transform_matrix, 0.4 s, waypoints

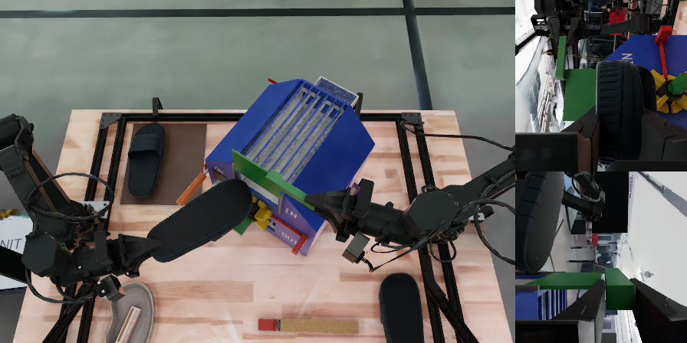R -56 -89 390, 29 96 0, 1 0 100, 16. L -110 200 287, 25 -97 2, 1 -2 -100, 18. Camera -299 -2 1020, 43 1 -90, 1 -100 -1
right matrix: -0.956 0.005 0.294 -0.056 0.294 0.001 0.956 -0.089 0.005 1.000 -0.003 0.390; gripper: 0.016
left matrix: -0.967 0.013 0.253 -0.110 -0.253 -0.018 -0.967 0.200 -0.008 -1.000 0.021 0.287; gripper: 0.018

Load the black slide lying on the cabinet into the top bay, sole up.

right matrix: -0.955 0.006 0.295 -0.056 0.295 0.002 0.955 -0.089 0.005 1.000 -0.004 0.390; gripper: 0.005
left matrix: -0.846 0.082 0.526 -0.075 -0.531 -0.057 -0.845 0.081 -0.040 -0.995 0.092 0.273; gripper: 0.004
